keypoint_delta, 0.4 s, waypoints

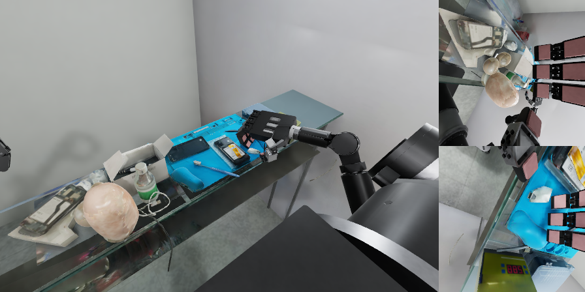R 160 566 614, -69 70 -19, -10 17 98, 71, tips -27 91 161, -7 162 186, -15 185 163, -18 206 136. L -456 313 280, 98 -19 -3, -8 -26 -96, 40, tips -20 -99 155, -32 -139 155, -37 -159 131, -36 -177 103. Base. Head -36 41. Camera 595, 0 66 75, 100 0 0

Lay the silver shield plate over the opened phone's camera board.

R509500486493500512503500504t501500500i501500500m501500500r501501501 L500499501500501503500500494t500500500i500500500m500499501 B500500500 E500500
